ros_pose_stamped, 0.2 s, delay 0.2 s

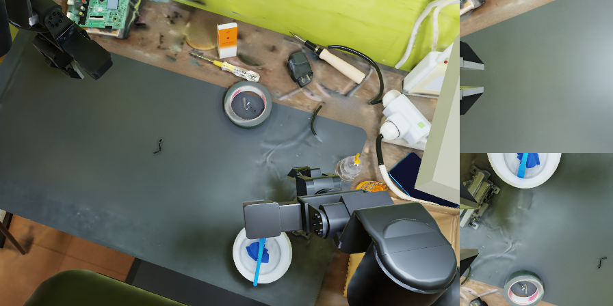R 319 -86 167, 25 28 -93, 84 42 35, 44. L 419 402 105, -1 -1 -100, -95 31 0, 20. Camera 157 -23 873, 25 10 -96, 36 -93 0
right_pose: {position: {x: 0.3186, y: -0.0862, z: 0.1669}, orientation: {x: 0.506, y: 0.841, z: 0.185, w: 0.035}}
right_gripper: {position: 0.0442}
left_pose: {position: {x: 0.4187, y: 0.4021, z: 0.1048}, orientation: {x: 0.588, y: -0.809, z: 0.001, w: 0.004}}
left_gripper: {position: 0.0197}

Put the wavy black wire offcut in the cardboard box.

right_pose: {position: {x: 0.3172, y: -0.0254, z: 0.1393}, orientation: {x: 0.618, y: 0.752, z: 0.230, w: 0.005}}
right_gripper: {position: 0.0447}
left_pose: {position: {x: 0.4187, y: 0.4022, z: 0.1049}, orientation: {x: 0.588, y: -0.809, z: 0.001, w: 0.004}}
left_gripper: {position: 0.0212}
